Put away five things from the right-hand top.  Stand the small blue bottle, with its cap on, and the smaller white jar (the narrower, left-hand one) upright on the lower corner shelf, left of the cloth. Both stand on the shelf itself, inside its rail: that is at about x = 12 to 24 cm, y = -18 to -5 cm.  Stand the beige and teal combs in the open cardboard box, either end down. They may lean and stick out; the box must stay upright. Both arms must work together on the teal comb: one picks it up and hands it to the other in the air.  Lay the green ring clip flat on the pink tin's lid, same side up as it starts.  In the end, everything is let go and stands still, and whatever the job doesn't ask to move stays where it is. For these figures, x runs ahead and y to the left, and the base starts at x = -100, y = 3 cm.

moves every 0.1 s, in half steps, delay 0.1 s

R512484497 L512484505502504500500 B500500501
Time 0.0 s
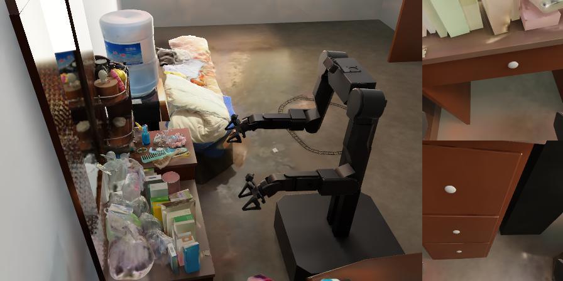C534 R520813722414551501493486599099e638792739 L532815589417552483490516598099e651792593

R527474490498500500500 L525472510502508500500
R554430482494498503500 L552420523505518506500
R580402479492498501500 L582394529507526507500
R588376479493500507500 L595370514501528512500
R584366475491500509500 L589360512501526514500
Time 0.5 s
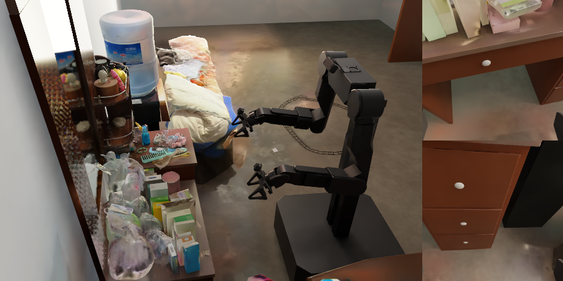C534 R532801721416554500492489599099e645793739 L543802598415553500505508600099e659791590

R587368471489498509500 L589358520503528512500
R587370473489498509500 L590362526503530512500
R588372477491500507500 L590366522501528512500
R586370475489500509500 L590368526501528510500
R578384476491500509500 L580384525499524510500
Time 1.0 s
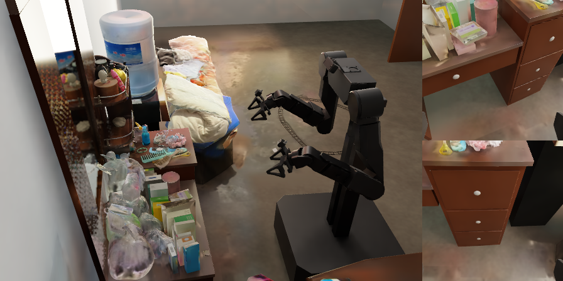C534 R553772715416553496492495600099e654793737 L564771606416547526529499596099e672786579

R568402480491500509500 L569400520497520512500
R544430484493500507500 L549436514498514506500
R525448486495498508500 L532458505496510504500
R511474491 L516478499498506502500
R504488494 L507490493494502503500e505494492
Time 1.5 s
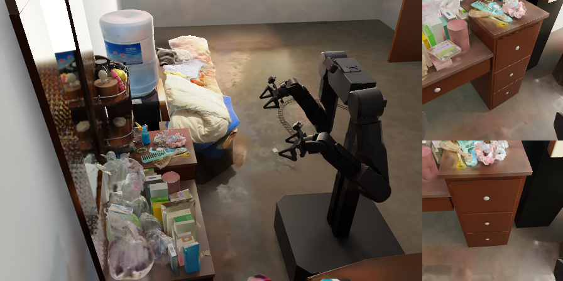C534 R565756713414551493492499600099e652794734 L576754612418542539542497591099e675782571

R502498494 L504498494e504496496
R500498496 L502498494
R501498494 L502498496
R500498496 L502498496
R501498494
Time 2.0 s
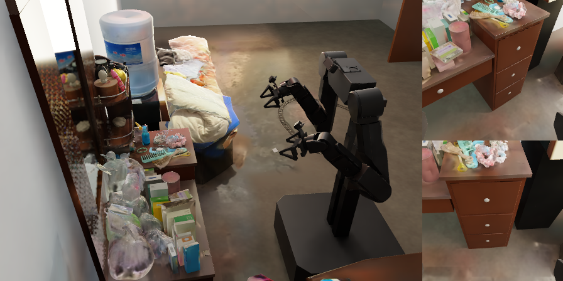C534 R565755712414550493492499600099e652794734 L577753611418542538542499591099e675781571

hold
hold
hold
hold
hold
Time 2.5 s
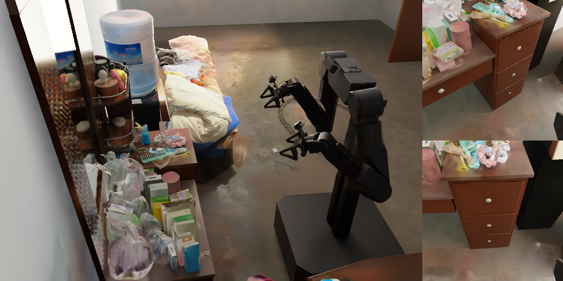C534 R565755712414550492491500600099e651794733 L577753611418542538542500591099e675781571

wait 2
B505500501
B510500503
B515500504
B519500504
B520500505
B521500505
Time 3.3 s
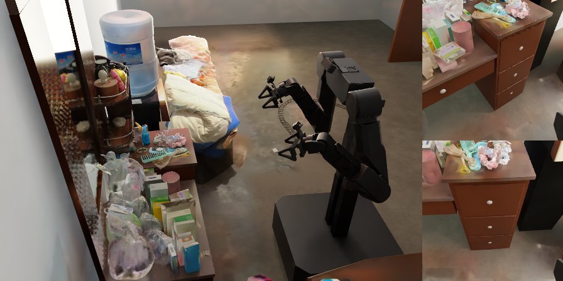C534 R562755711414550492491500600099e648794732 L575753610418542538542500591099e673781570

B520500505
B521501505
B521501504
B521501504
B521501504
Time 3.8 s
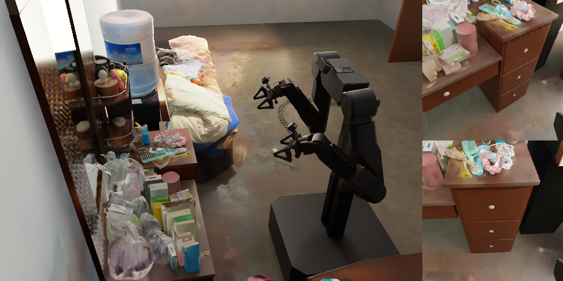C534 R556755709414550491489500599099e641794731 L569753608417542537540500591099e668781569

B520501504
B520501505
B520501505
B520501505
B521501505
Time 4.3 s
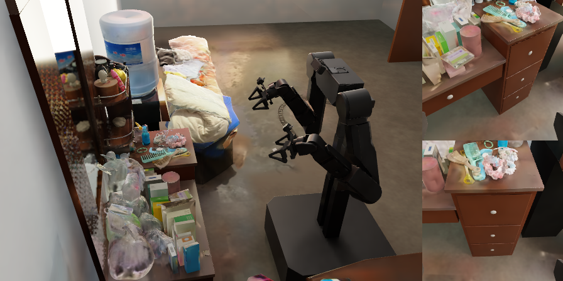C534 R549755707414550490488500599099e635794730 L564753606417542536539500592099e663781569

B521501504
B521501504
B521501504
B521501505
B520501505
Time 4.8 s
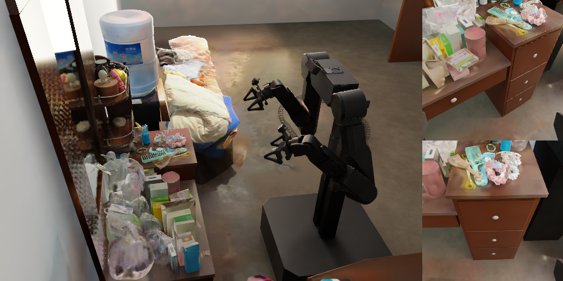C534 R543755705414550489487500599099e628794729 L559753604416542535538500592099e658781568

B520501505
B520501505
B520501504
B521501504
B521501504
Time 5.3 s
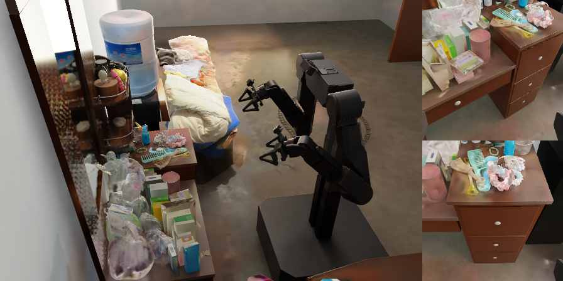C534 R537755702414550488486500599099e621794728 L554753602416542534537500593099e654781567

B521501505
B521501505
B521501504
B521501504
B521501505
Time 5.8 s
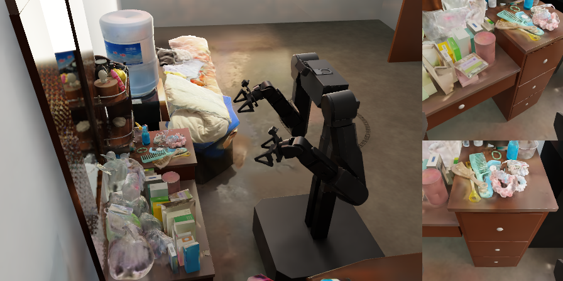C534 R530755700414550487485500599099e615794727 L548753600415542533536500593099e649781566

B521501505
B520501505
B520501505
B520501504
B520501504
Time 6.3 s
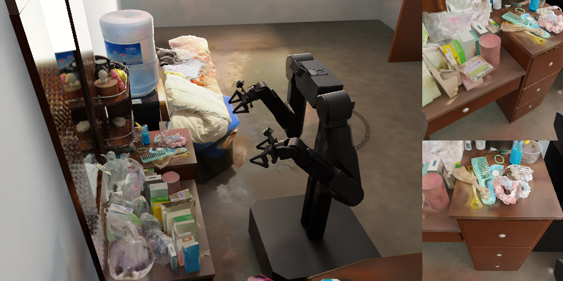C534 R524755698415550486484500599099e608794725 L543753598415542532535500594099e644781565

B521501504
B521501504
B521501505
B521501505
B521501505
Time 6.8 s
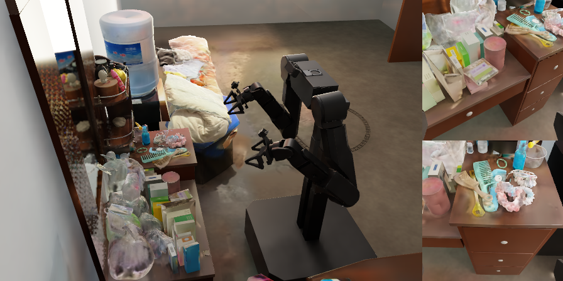C534 R517755695415550485483500598099e601794724 L538753596415542531534500594099e639781564

B521501505
B520501505
B520501504
B520501504
B520501504
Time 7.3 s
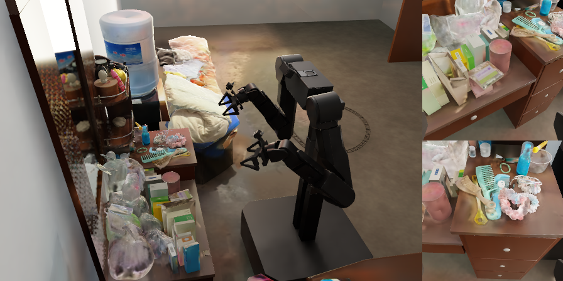C534 R511755693415550484481500598099e595794722 L533753593414542530533500594099e635781563

B521501505
B521501505
B521501505
B521501505
B521501504
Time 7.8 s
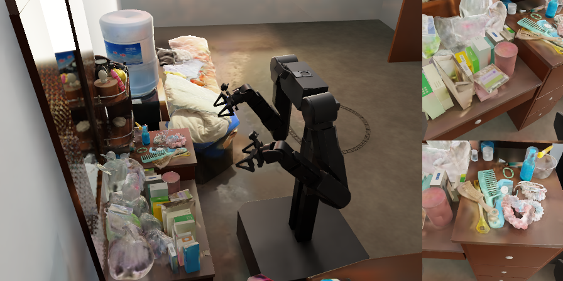C534 R505755690415550483480500598099e588794720 L528753591414542529532500595099e630781562

B521501504
B521501504
B521501504
B520501505
B520501505
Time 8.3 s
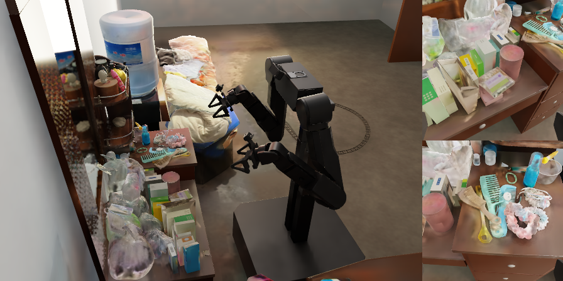C534 R498755687415550482479500598099e581794719 L522753588414542528531500595099e624781560

B520501505
B521501505
B521501504
B521501504
B521501504
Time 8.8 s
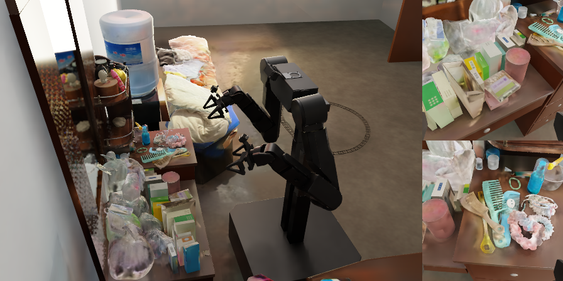C534 R492755684416550481478500598099e575794717 L518753586413542527530500596099e620781559

B521501505
B521501505
B521501505
B521501505
B520501504
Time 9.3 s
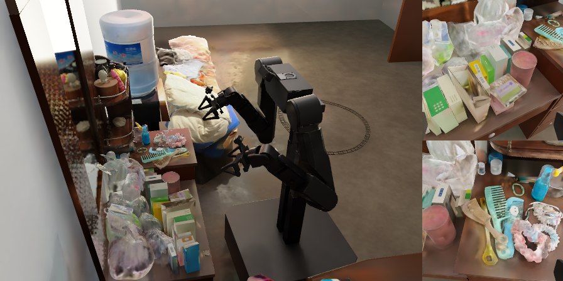C534 R486755681416550480477500597099e568794715 L513753583413542526528500596099e616781558

B520501504
B520501504
B520501505
B516501503
B511501502
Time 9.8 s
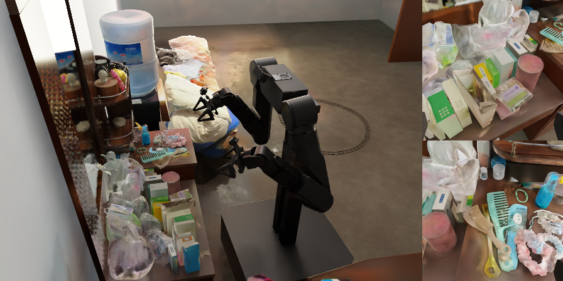C534 R480755679416550479476500597099e562794713 L508753581413542525527500596099e611781556

B506501501
hold
hold
hold
R496512501505496495500
R489522501509490490500
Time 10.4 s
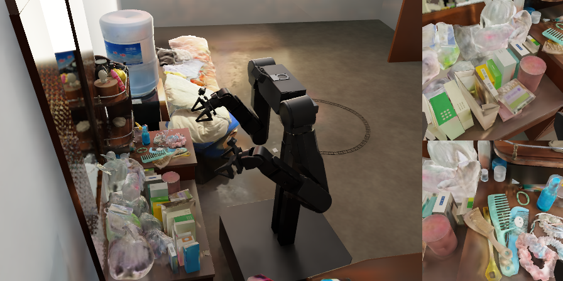C534 R479755678416550479475500597099e559794714 L506753580413542525527500596099e610781556

R476544506517480480488
R461564517530476472488
R452574525534476469484
R454574519531474468491e401422650
R456578518537470468486
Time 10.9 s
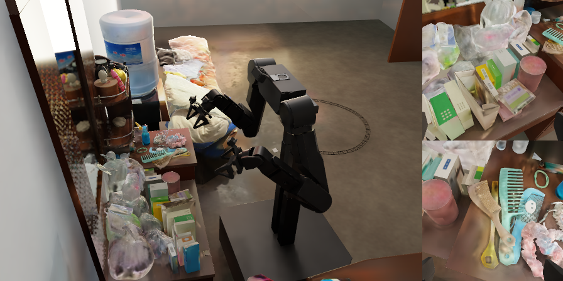C534 R473767677434570472455493589080e548788728 L506753580413542525527500596099e610781556

R455578522537470468491
R457576516531474467485
R458578518533474467490e411416552
R454578528534474469486
R451576529534476469491
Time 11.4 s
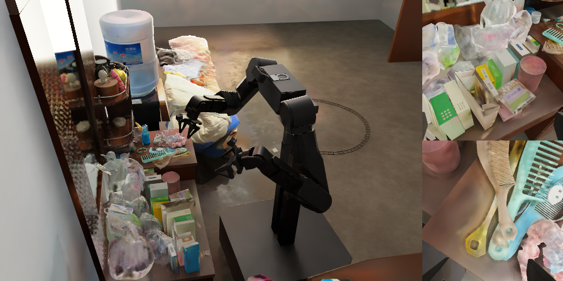C534 R465784678464591478429488569055e524768750 L506753580413542525527500596099e610781556

R459572523528480470488e420432507
R463562526527480474493e424434499
R469544533523490483494
R480532524516496487500
R493516513506498493500e481476503
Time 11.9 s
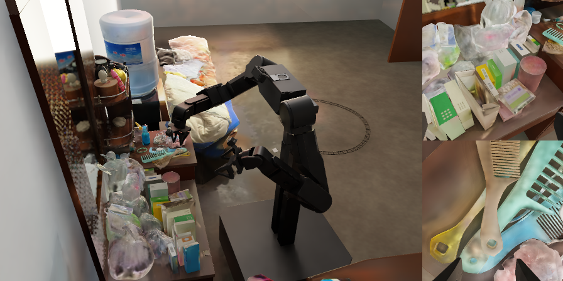C534 R457798680486599493415492552039e508755750 L506753580413542525527500596099e610781556

R496508509e488478507
R495498513
R497498514
R497496512
R497496512
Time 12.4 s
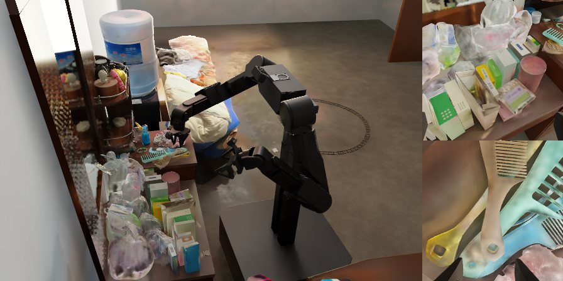C534 R457800680489599494414493551039e506753750 L506753580413542525527500596099e610781556

R498498510
R499498506
R500498502
hold
R497516503
R494532507500498500500
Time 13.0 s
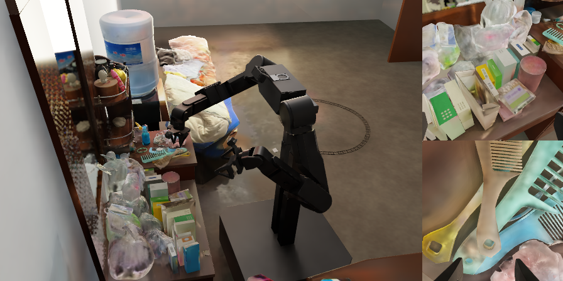C534 R456800681488599494414493551039e506752751 L506753580413542525527500596099e610781556

R498542510e489482503
R501546511e484478504
R503538513507498498500
R496528507
R500518502
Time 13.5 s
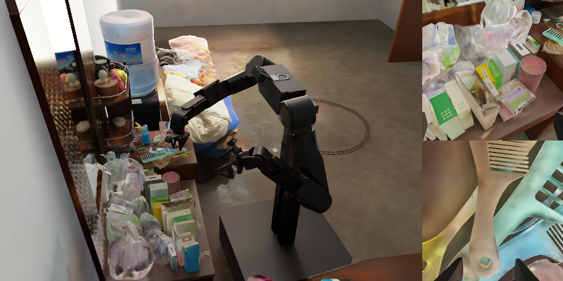C534 R456807682488599494414493550039e504750751 L506753580413542525527500596099e610781556

R502512499e492492498
R503508497e494492500
R502504500
R499502504
hold
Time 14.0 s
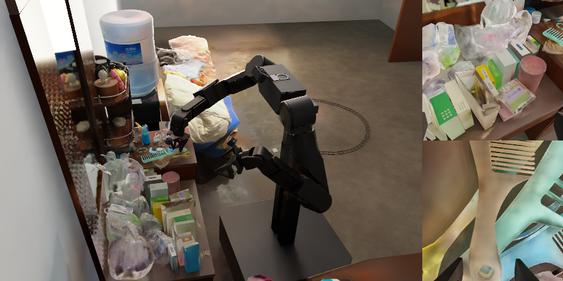C534 R456809682489599494414493550039e503749751 L506753580413542525527500596099e610781556

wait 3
R500500502500500500495
R500500502500500500495
R500500502500500500492
R500500500500500500492
R500500500500500500492
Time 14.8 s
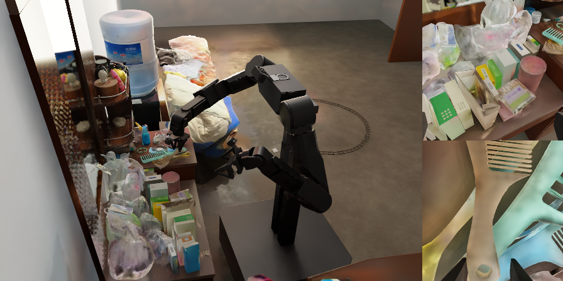C534 R456809682489599495414493550030e503749751 L506753580413542525527500596099e610781556

R502500500500500500492
R500500500500500500492
R502500500500500500492
R500500500500500500495
R502500499500500500506
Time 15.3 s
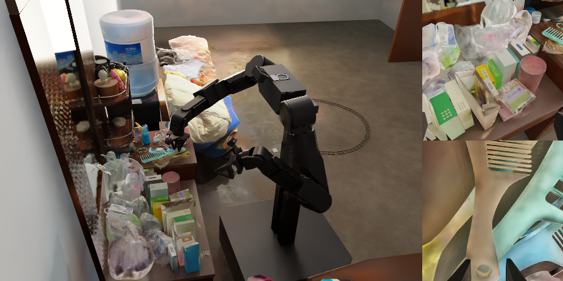C534 R456809682489599495414493550025e503749751 L506753580413542525527500596099e610781556

hold
hold
R501484496488498507500 L486502515505502497500
R499470496476498513500 L474502529508504494500
R503460497466500518500 L439500571518514492495
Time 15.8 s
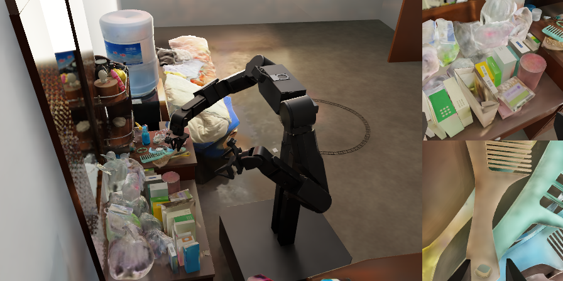C534 R454808682485598489414492551025e505749752 L506754581414544525527499596099e606781556

R506460485459502523500 L410504601528518488495
R515472475457500522500 L394506624536520487492
R514480469457500522500 L396508626537522485492e351522549
R513486466457502522500 L397510620534522482492e364504540
R512486468459502523500 L399512621530524481492
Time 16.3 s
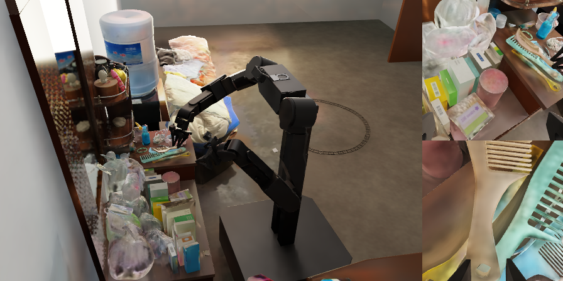C534 R454801677465582455416495555025e515748761 L486755602424547545539476589086e577787562

R512486470459502523500 L397508629534522482492
R509484471459502523500 L399508631534522480492e382488565
R509488473463502517500 L400510625532522479492e391478555
R509492473467502516500 L402514620525520482492
R505496479477502511500 L422522612520514486492
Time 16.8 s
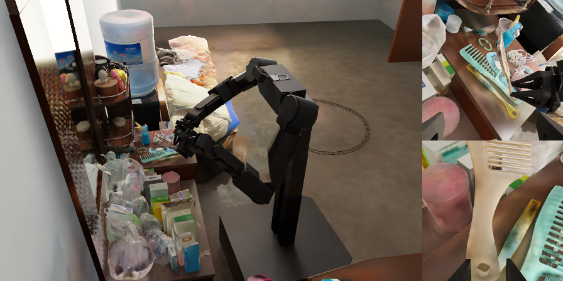C534 R455795670448549430418497558025e524752764 L459758629442543569547448571068e549783572

R507504481485502502500 L443528603512510493492
R501500486491502502500 L467522572505506495492e466488529
R502500490 L480512555503504497492e471488516
R502500490 L492494539501504502492
R502500490 L498492526502504500492
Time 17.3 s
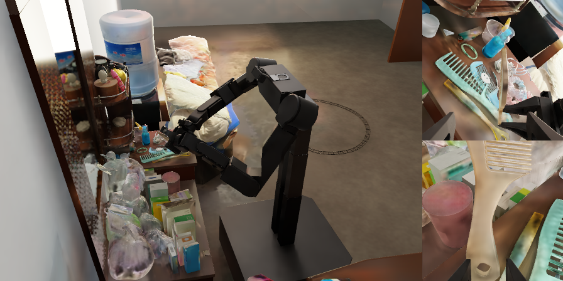C534 R456796669447544427419499558025e526755764 L451763641445542572547444568052e540781578

R502500490 L500492523502504500492
R502500490 L500490523504504501492
R504502493 L500490523504504501492
L500490523502504500493
L501490521
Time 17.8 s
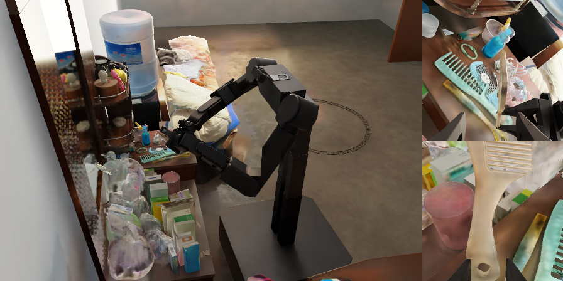C534 R456796668447543427419500558025e526755763 L451764641446542573547444568037e540781578

L500488518
L501494513
L501498504
hold
hold
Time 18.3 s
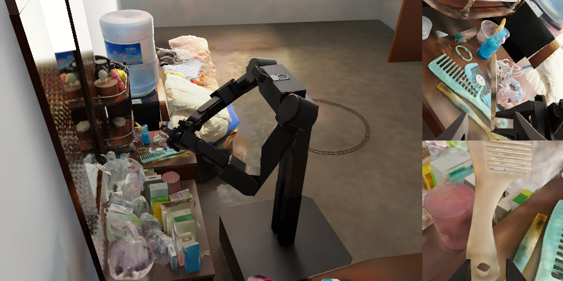C534 R456796668447543427419500559025e526755763 L451763644446541574548443567035e539780580

L492504515
L485510525
L478518538500500498495
L474522537500500498495
L478520530500500498492e478486499
L483518520498498500495e480484489
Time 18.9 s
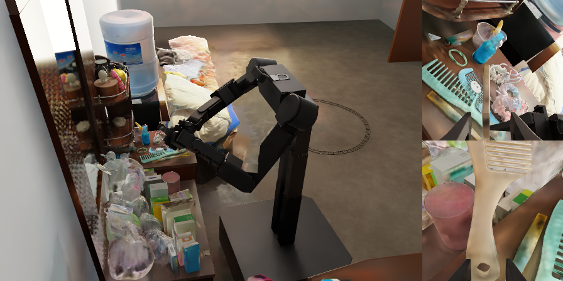C534 R456796668447543427419500559025e526755763 L446765651447540574548442566029e536779584

L493514502496500499490
L497514487497500497490
L498512483496498499490
L498510483498498500492
L498508483498498500494
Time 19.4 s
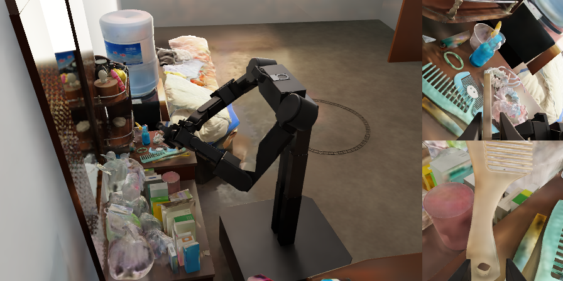C534 R456796668447543427419500559025e526755763 L445766655447540575548442566011e533778584

L500508484496498499495
L499506487498498500495
L499506489498500500495
L499506489498500500495
L500504490498498500505
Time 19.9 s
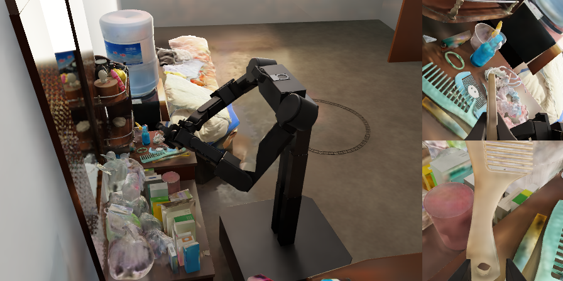C534 R456796668447543427419500559025e526755763 L445766654447540574548442566006e533777584

L500502494
L501502496
L501504496
L500504498
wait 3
R498498501500500500526
R498498501500500500526
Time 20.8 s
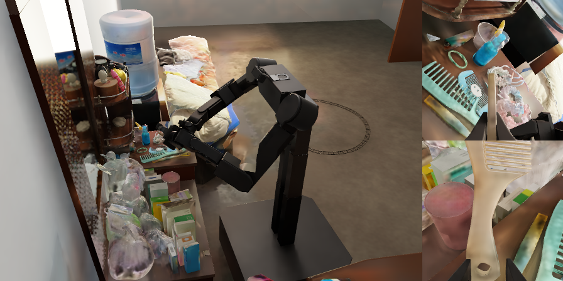C534 R456796668447543427419500559029e526755763 L445767653446541574548443567005e533777583

R500498500500500500517
hold
hold
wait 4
R507492512 L493488488
R515486524 L484476480
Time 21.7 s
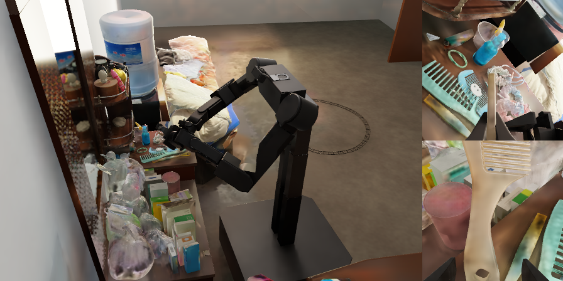C534 R456796668447543427419500559049e526755764 L445767654447542574548443567004e533777582

R525486539509504490500 L474456448498494501500
R527488550519510480500 L465438419493488502500
R518488533524514477500 L487452396484474504500e499480440
R511494515525516473500 L513470392476464506500e523496442
R506496501522514470500 L536484398469466507500
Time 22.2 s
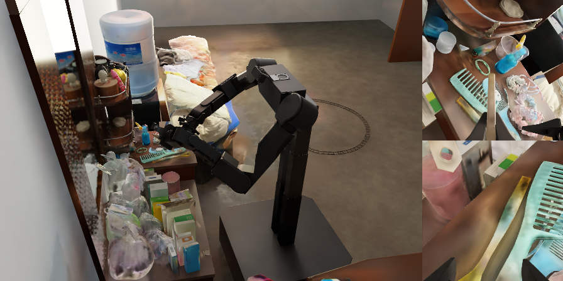C534 R460796678449563441426503568049e528750768 L440759636438548562537448577004e531773575

R499492496521514472500 L545490412474468506500
R502498492523516473500 L544496414474466504500
R506504493524516471500 L543496410472464503500
R504502493522514470500 L541494411472466503500
R500502498524516471500 L542496414475468502500
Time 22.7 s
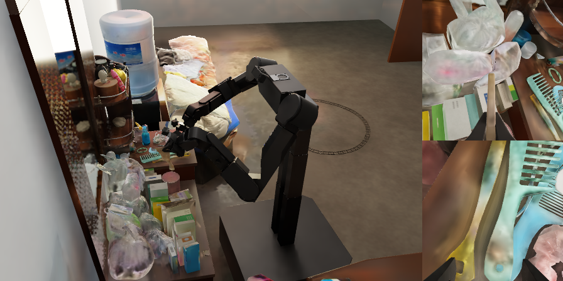C534 R461798682464587468441505580049e520752762 L448758609421557522506472596004e538774564

R497506503526516471500 L539500409473466501500
R498510501526516469500 L539502409473464501500
R495512505525516473500 L533506424477470500500
R493510502520514476500e442474469 L529506435482476500500
R495510503515510483500e451464482 L521506456486484499500
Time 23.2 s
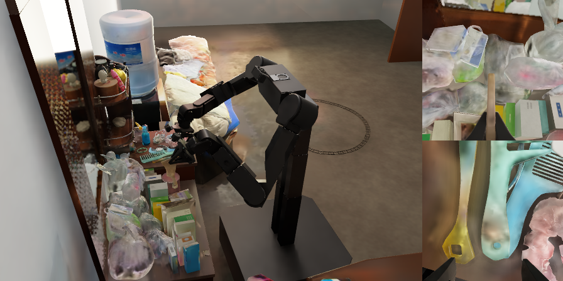C534 R462799683486599492455501589049e509753753 L457756586419556482475494597004e543772555

R494504509513504491500 L515506475492490498500
R498504510507504496500 L508506492
R500506506 L504506499
R499502504 L502506500
R499502504 L502506500
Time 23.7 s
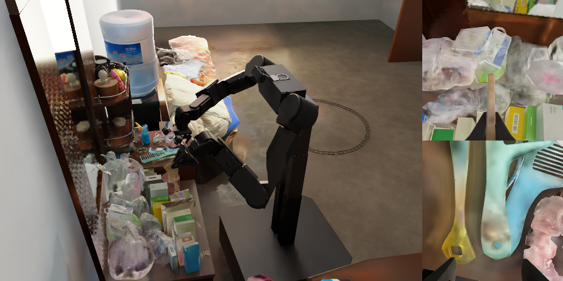C534 R462800683492600499458498591049e503749750 L459757580421555474468499595004e545772553

R499502504 L504506501
L502506500
Re493490502
Re495490503
hold
R499500506
